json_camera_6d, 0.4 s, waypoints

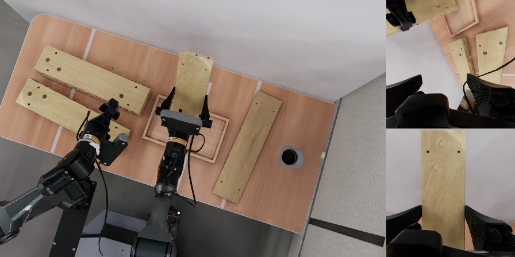R -10 -96 1308, 24 -92 31, 97 25 -2, 91. L -248 -40 1268, 15 -59 80, -58 60 55, 99. Camera 1521, 0 -13 -99
{"right": {"position": [-0.010, -0.096, 1.308], "rotation": [0.055, -0.309, -0.949, 0.969, 0.246, -0.024], "gripper": 0.091}, "left": {"position": [-0.248, -0.040, 1.268], "rotation": [0.798, 0.545, 0.256, -0.584, 0.597, 0.549], "gripper": 0.099}}

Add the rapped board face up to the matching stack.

{"right": {"position": [-0.009, -0.098, 1.317], "rotation": [0.047, -0.273, -0.961, 0.970, 0.244, -0.022], "gripper": 0.051}, "left": {"position": [-0.250, -0.014, 1.230], "rotation": [0.756, 0.613, 0.228, -0.568, 0.443, 0.693], "gripper": 0.100}}
